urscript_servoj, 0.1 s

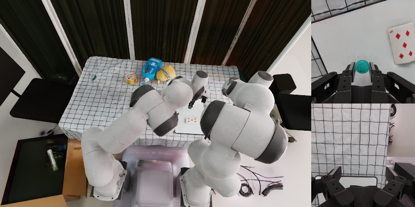R joints -50 -14 20 -148 6 135 7, 369 -462 209, 0 -1 -100, -100 -5 0, 85. L joints -64 44 24 -94 -22 133 27, 495 -221 55, 0 1 -100, -97 23 0, 27. Camera -200 -8 1108, 54 3 -84, 9 -100 2
servoj([-0.8650, -0.2495, 0.3502, -2.5869, 0.1110, 2.3515, 0.1303]) # right
rq_move(1) # right
servoj([-1.1176, 0.7766, 0.4152, -1.6406, -0.3875, 2.3289, 0.4793]) # left
rq_move(175) # left

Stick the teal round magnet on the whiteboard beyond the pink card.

rq_move(0) # right
servoj([-1.0990, 0.8457, 0.3881, -1.5812, -0.4146, 2.3425, 0.4653]) # left
rq_move(255) # left
